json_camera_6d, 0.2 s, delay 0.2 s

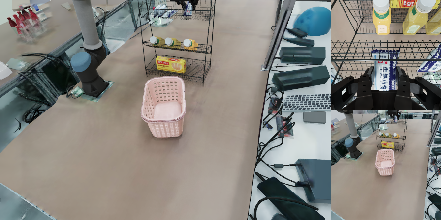R 120 -527 929, 29 19 94, -92 -22 32, 37. Camera 763, -11 -66 -75
{"arm": {"position": [0.120, -0.527, 0.929], "rotation": [-0.264, 0.958, -0.114, -0.921, -0.216, 0.325], "gripper": 0.037}}

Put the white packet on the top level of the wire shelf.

{"arm": {"position": [0.120, -0.518, 0.939], "rotation": [-0.265, 0.958, -0.114, -0.920, -0.216, 0.326], "gripper": 0.056}}
